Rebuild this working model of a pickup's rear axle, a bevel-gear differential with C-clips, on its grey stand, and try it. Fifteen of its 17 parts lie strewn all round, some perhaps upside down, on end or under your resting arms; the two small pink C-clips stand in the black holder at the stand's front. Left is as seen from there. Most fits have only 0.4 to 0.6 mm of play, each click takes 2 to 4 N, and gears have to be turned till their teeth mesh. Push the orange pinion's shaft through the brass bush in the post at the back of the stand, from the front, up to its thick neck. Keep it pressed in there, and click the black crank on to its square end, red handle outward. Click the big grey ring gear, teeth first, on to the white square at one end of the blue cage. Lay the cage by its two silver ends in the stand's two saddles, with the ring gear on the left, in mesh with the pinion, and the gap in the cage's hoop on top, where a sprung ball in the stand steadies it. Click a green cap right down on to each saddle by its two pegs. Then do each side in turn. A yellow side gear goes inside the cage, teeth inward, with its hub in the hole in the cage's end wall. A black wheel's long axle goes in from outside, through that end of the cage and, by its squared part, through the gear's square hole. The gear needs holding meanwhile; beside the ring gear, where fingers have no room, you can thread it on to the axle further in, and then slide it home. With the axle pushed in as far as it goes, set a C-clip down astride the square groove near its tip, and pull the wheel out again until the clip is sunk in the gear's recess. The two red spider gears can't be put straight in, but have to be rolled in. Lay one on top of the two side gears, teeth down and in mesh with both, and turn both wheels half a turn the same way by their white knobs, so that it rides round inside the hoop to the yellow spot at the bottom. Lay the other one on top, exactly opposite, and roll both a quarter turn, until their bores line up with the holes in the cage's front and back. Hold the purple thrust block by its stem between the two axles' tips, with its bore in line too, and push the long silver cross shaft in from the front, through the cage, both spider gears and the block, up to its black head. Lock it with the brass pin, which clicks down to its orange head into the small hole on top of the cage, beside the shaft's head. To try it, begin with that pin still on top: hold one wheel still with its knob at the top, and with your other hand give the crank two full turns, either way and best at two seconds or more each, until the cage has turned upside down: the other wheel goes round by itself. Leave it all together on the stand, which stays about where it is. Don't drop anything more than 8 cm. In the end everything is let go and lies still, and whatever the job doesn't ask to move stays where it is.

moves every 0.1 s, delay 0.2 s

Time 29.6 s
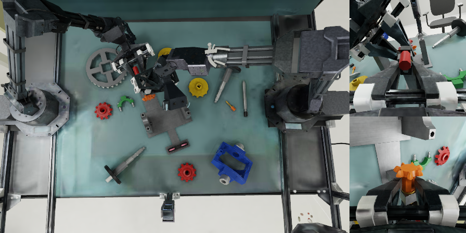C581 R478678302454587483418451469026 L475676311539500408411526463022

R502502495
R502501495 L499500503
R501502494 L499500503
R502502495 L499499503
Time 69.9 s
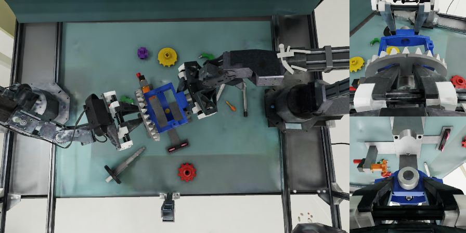C581 R508653287457589485534501406048 L483644277587538532536497407018

L498500497
L499500497
L499500497
L499500497
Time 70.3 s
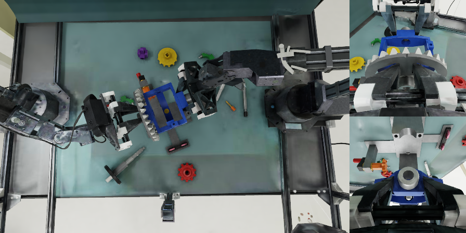C581 R507653287457589485534501406048 L483644277587538532536497407018

L499501497
L499500498
hold
hold
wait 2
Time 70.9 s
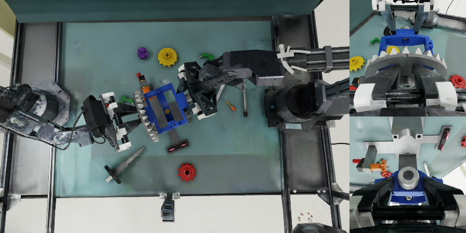C581 R508653287457589485535500406048 L482644276587538532535497406018

hold
R500500500500500502490
L500499501501500501490
R500499499501500503490 L500497501501500502490
R501499500501500504490 L500497501
R502498499501500504490 L501496501499500501490
